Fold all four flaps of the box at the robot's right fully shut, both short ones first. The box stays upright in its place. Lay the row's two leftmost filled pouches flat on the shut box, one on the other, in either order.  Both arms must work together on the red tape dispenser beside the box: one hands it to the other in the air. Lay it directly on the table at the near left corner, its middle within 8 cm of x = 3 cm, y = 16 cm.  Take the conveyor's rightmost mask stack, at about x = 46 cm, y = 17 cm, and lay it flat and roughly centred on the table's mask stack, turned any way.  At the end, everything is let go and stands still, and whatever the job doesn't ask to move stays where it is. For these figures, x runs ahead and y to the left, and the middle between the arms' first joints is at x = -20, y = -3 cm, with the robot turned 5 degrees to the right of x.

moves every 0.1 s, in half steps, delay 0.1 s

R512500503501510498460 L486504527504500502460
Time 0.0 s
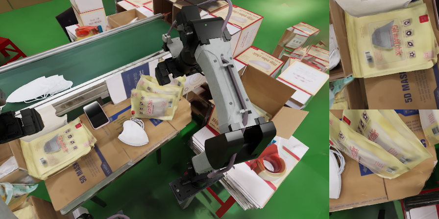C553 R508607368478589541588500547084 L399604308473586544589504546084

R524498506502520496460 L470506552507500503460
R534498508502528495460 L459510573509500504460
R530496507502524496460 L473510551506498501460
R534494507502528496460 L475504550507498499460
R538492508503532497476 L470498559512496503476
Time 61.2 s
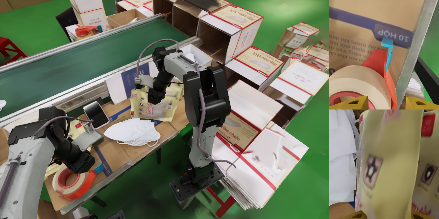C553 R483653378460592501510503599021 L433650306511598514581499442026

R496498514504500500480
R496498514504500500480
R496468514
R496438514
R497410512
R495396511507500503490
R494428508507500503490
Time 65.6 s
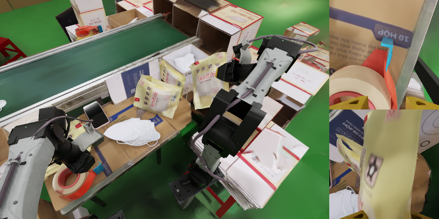C553 R551611374447561559582554517019 L433650306511598514581499442026

R585500496493544530490
R587498497493544530490
R559494500497530521490
R562496499497530521490
R571496497499532522490
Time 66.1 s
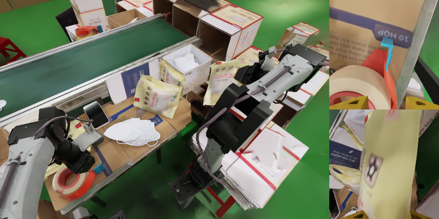C553 R565612372455559567575566492019 L433650306511598514581499442026

R564498498501528518490
R568502495498530519490
R573500493499532522490
R564498494501528518490
R568502491500530520490
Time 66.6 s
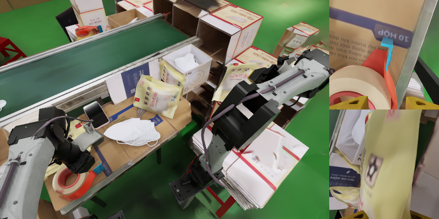C553 R580613370464558573564573474019 L433650306511598514581499442026

R574500487500532520490
R566500490502528516490
R567508486500530520490
R574512482499532522490
R564510485501528518490
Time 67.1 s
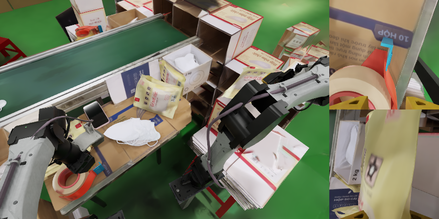C553 R592614367474557578550577460019 L433650306511598514581499442026

R549518489502522516490
R536524494501518513490
R523538497501514512490
R512554499501510513490
R498564499500506515490
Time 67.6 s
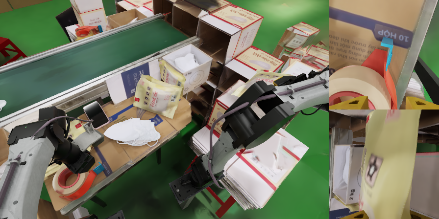C553 R600620366480557580542579455019 L433650306511598514581499442026

R492558499500504511490
R495548491501502507527
R500540485502500505527
R505542478499500502520
R513542475
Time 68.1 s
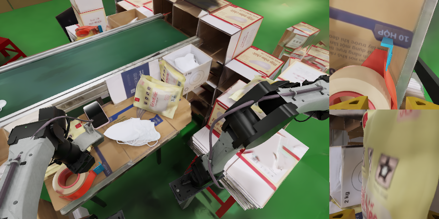C553 R600625365479556580538580454044 L433650306511598514581499442026

R519542471
R525542468
R528534462
R532520462503500499500
R542490464505512494500
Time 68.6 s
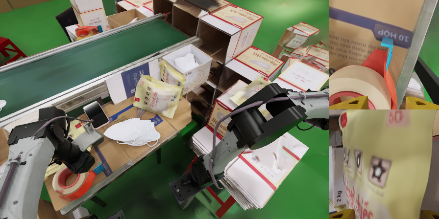C553 R604631359479557580535581452044 L433650306511598514581499442026

R545468463506524492500
R538454464504534495500
R533438466503542497500
R512448477503530499500
R499476482499520506500
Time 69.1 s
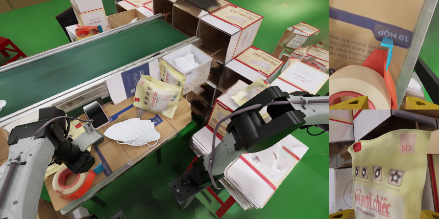C553 R612622354497555584531580449044 L433650306511598514581499442026

R499504488499510508500
R502512490498506505500
R502512490
R502512490
R502512490
